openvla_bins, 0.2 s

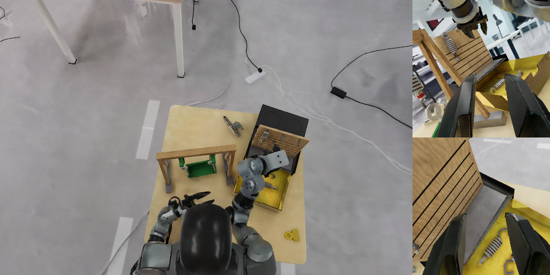R 254 84 940, 72 -7 69, 26 95 -17, 34. L 13 215 934, 92 -39 -7, 40 91 14, 26. Camera 1073, 2 -42 -91

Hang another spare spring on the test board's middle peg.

141 136 134 128 121 153 106 128 128 128 128 128 128 82
